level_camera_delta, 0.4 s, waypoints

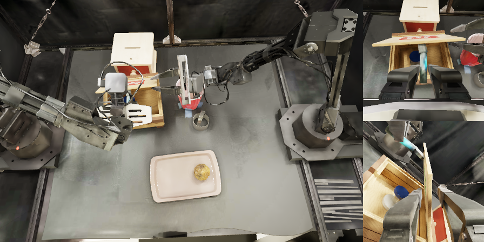R -90 650 441, -99 0 -13, -9 -71 70, 22. L -160 633 352, -3 67 74, 100 -1 5, 13. Camera 818, -1 90 43, 100 1 0

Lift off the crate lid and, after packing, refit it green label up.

R499500500500500500478 L500500500500500500487
